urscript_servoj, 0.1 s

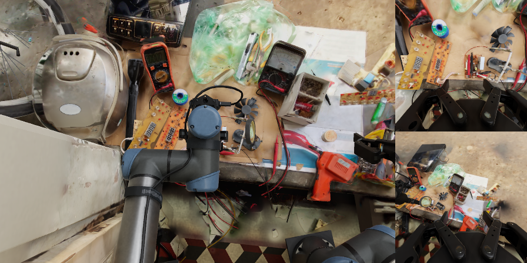R joints -73 -53 -112 -77 81 15, 370 -338 430, 49 -1 -87, -1 -100 1, 88. L joints -102 -99 -111 -60 90 0, 462 31 132, -1 -1 -100, -22 -97 1, 87. Camera 352 70 1115, 14 -3 -99, -18 -98 0
servoj([-1.2703, -0.9282, -1.9526, -1.3447, 1.4136, 0.2546]) # right
rq_move(0) # right
servoj([-1.7837, -1.7301, -1.9408, -1.0452, 1.5714, -0.0042]) # left
rq_move(2) # left

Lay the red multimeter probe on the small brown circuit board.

rq_move(2) # right
servoj([-1.7807, -1.7219, -1.9415, -1.0526, 1.5715, -0.0013]) # left
rq_move(1) # left
